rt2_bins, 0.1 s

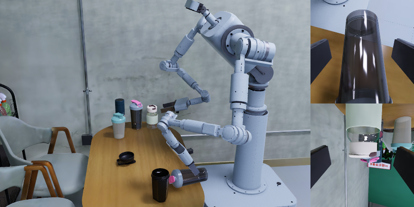R 287 -383 156, 91 -28 -29, 30 96 0, 88. L 238 310 91, -52 -15 -84, -27 96 0, 88. Camera 590 1770 985, -10 -93 -34, -99 11 0

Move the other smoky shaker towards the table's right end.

0 128 128 128 128 128 128 0 129 128 124 128 128 128 0
